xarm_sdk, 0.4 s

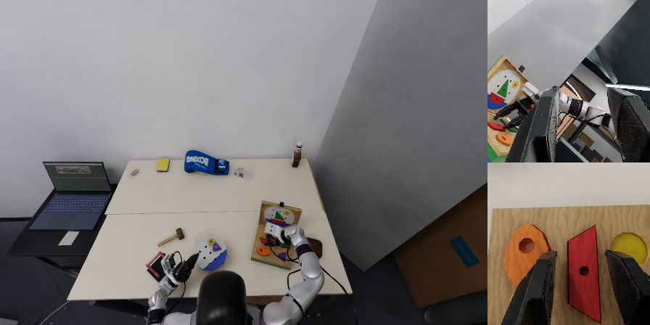R 341 -163 65, 17 64 -75, 96 -28 -2, 38. L 223 133 190, 43 -69 58, -76 7 65, 36. Camera -62 -44 1023, 69 -2 -73, -3 -100 0
right.set_servo_cartesian([341.3, -162.8, 65.0, -178.5, -41.2, 72.8])
right.set_gripper_position(397)
left.set_servo_cartesian([222.7, 133.2, 190.3, 48.4, -29.8, 55.6])
left.set_gripper_position(373)

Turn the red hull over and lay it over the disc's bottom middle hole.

right.set_servo_cartesian([343.5, -163.0, 53.7, -178.8, -40.9, 73.0])
right.set_gripper_position(383)
left.set_gripper_position(377)
